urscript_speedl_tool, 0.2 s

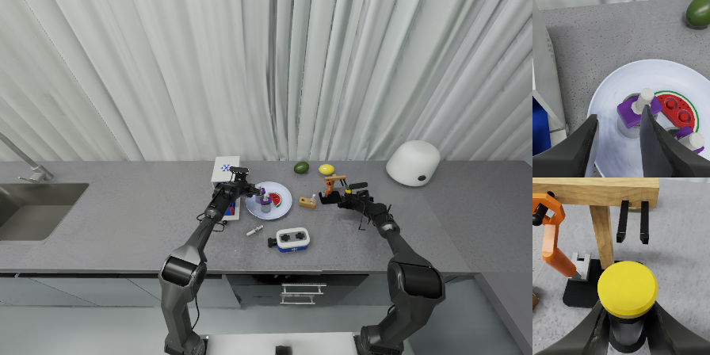R 333 729 558, -15 59 80, 98 0 19, 22. L -88 671 574, 23 68 69, 96 -2 -29, 30. Camera 822, -2 73 68, 100 2 0

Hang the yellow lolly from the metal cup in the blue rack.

speedl(in_tool([0.000, 0.000, 0.000, 0.00, 0.00, 0.00]), a=5) # right
rq_move(255) # right
speedl(in_tool([0.006, 0.028, 0.015, 0.00, 0.00, 0.00]), a=5) # left
rq_move(178) # left
